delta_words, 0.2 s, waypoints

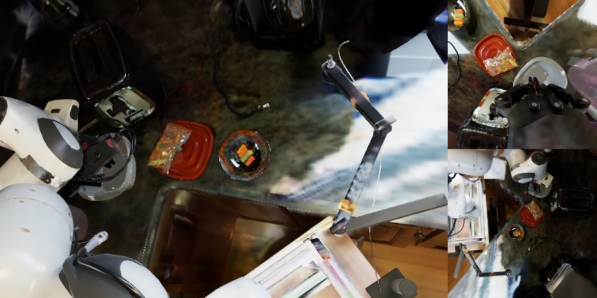R -534 830 268, 2 100 3, -76 4 -65, 9. Camera 961, -27 91 30, 96 28 0

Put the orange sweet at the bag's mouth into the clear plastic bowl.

R left 43 down 41 away 6 tipnear 2 ccw 2 tipleft 1 close 9
